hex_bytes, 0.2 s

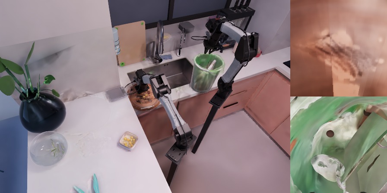R 449 773 1087, -6 98 19, 100 6 2, 29. L -36 1092 992, -15 93 34, 87 -4 49, 32. Camera 969, 0 76 65, 100 0 0

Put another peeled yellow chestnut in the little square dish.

800800800800800800B4D8127FE7FE800800800A9C
